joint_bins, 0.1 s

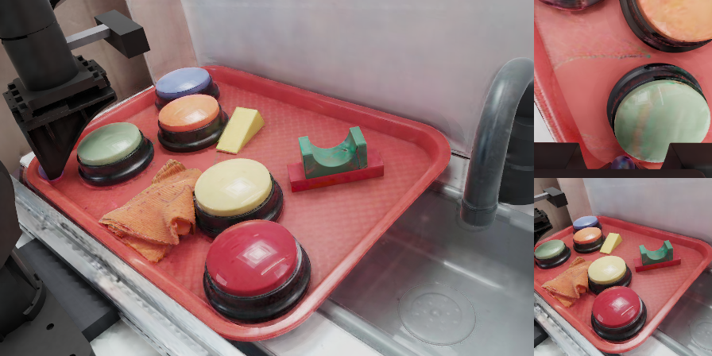R joints 44 84 44 -50 0 54, 111 158 28, -1 -1 -100, -17 -99 1, 23. Camera 28 -362 313, 46 64 -62, 72 -68 -16

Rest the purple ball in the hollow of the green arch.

129 123 134 119 130 131 52
